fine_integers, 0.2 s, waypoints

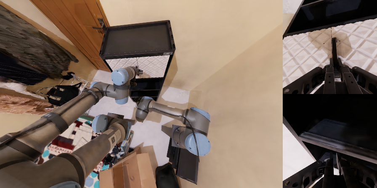R 400 233 305, 60 35 -72, 48 -87 -1, 11. L 443 136 1059, 67 -3 -75, 5 100 0, 13. Camera 71 -20 1598, 31 15 -94, 18 -98 -10
40049,23270,30495,-26534,-6790,-10718,1070,44313,13633,105914,549,24124,-270,1272

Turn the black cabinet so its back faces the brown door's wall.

39934,22195,30197,-26565,-6924,-10556,1022,44307,13649,105905,546,24124,-263,0
